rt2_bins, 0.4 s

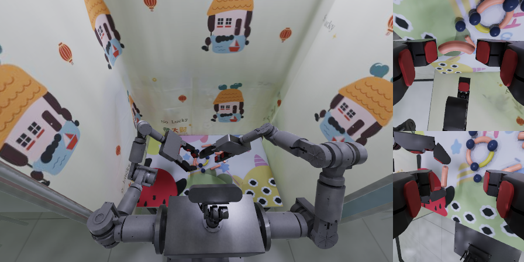R 444 -40 215, 16 54 -83, 5 -84 -54, 106. L 450 55 148, -10 -67 -74, 98 -19 3, 54. Camera -124 56 1162, 65 -1 -76, -2 -100 0

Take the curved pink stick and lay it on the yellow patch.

0 129 176 107 149 154 113 0 128 128 128 128 128 128 149
